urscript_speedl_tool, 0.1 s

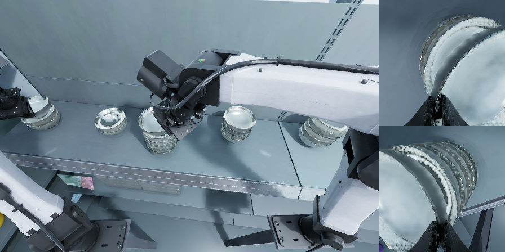R -57 351 281, -32 89 31, 65 45 -62, 8. L -581 412 387, -14 94 30, -42 -33 85, 10. Camera 527, 1 77 64, 100 -2 0

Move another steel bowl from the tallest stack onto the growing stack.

speedl(in_tool([-0.004, 0.000, 0.016, 0.03, -0.02, -0.01]), a=5) # right
rq_move(255) # right
speedl(in_tool([-0.001, -0.011, 0.019, 0.00, 0.00, 0.00]), a=5) # left
rq_move(255) # left
